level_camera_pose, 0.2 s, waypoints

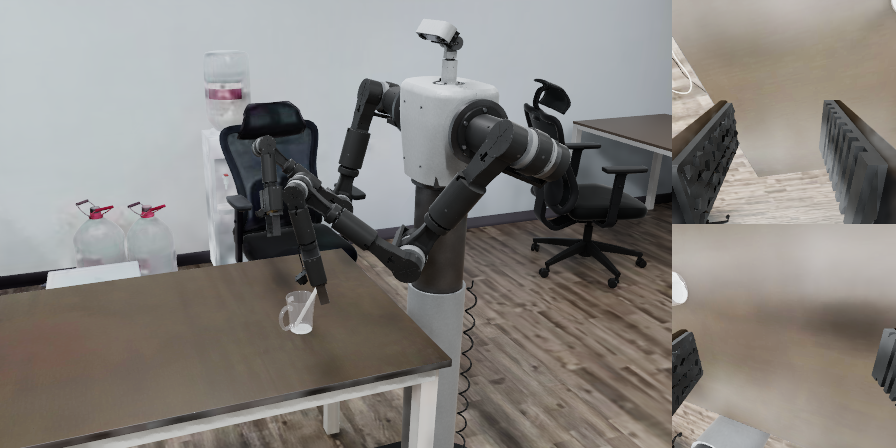R -199 755 1989, 8 93 -37, -32 38 87, 80. L -33 764 1553, 24 97 2, -12 1 99, 38. Camera 939, 0 34 94, 100 0 0
R450689747508593463468538587080 L492691638524597502488501599038

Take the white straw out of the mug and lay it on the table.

R456686735508588453470547583080 L487689653529596500495501600036
